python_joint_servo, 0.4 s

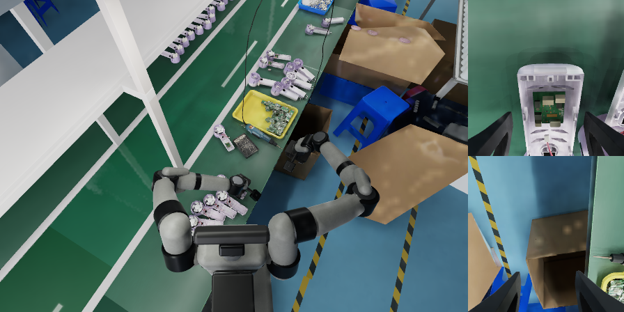R joints -66 65 -68 -91 -28 -35 -61, 438 -300 185, 8 -5 -100, 56 83 1, 42. L joints -57 16 -93 -101 -22 50 -61, 341 -30 36, 6 9 -99, -82 57 0, 55. Camera -134 -6 1245, 49 -1 -87, -2 -100 0
right.servo_j([-1.151, 1.130, -1.193, -1.584, -0.495, -0.606, -1.068])
right.gripper.move(0.042)
left.servo_j([-0.990, 0.282, -1.629, -1.758, -0.376, 0.879, -1.071])
left.gripper.move(0.055)

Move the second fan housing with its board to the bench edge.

right.gripper.move(0.043)
left.servo_j([-0.968, 0.271, -1.634, -1.733, -0.385, 0.874, -1.060])
